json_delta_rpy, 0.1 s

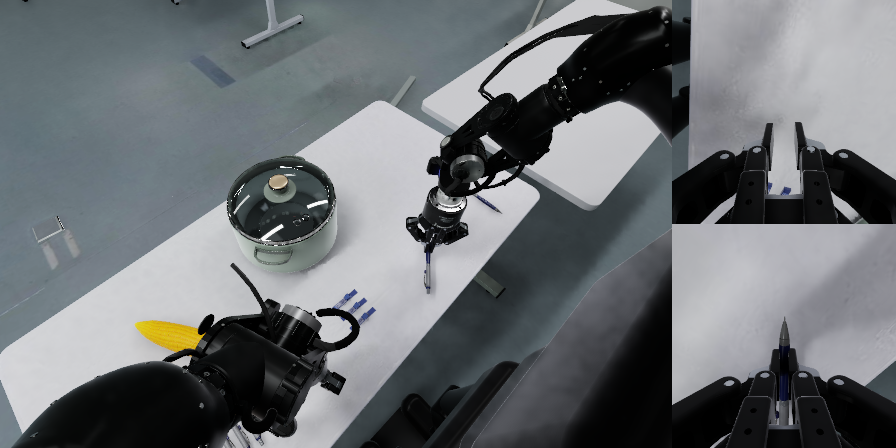R 337 -200 46, -5 5 -100, -74 -67 0, 9. L 294 170 54, 2 -8 -100, 93 37 -1, 21. Camera 166 219 725, 43 -36 -83, -64 -77 0

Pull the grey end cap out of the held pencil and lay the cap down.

{"right": {"position": {"x": -6.7, "y": 21.4, "z": -0.4}, "rotation": {"roll": 0.0, "pitch": -0.1, "yaw": -5.7}, "grip": 0.00}, "left": {"position": {"x": -1.8, "y": -11.2, "z": -6.0}, "rotation": {"roll": 1.2, "pitch": 0.2, "yaw": -4.9}, "grip": 0.25}}
